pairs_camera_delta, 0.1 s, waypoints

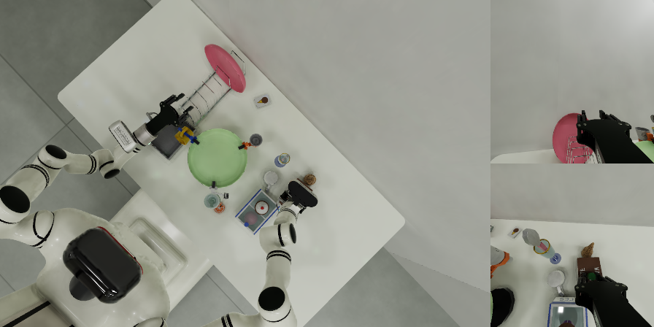R 169 113 1280, 24 -22 94, 77 64 -5, 28. L -186 -182 1151, 79 -58 -20, 58 81 -5, 40. Camera 1354, 1 -7 -100

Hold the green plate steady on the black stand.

R: position x=-3 y=+1 z=-16 rotation rx=+0.8 ry=+0.8 rz=+0.2 grip=+2 | L: position x=+14 y=+18 z=-11 rotation rx=-1.9 ry=-3.9 rz=+1.5 grip=-5
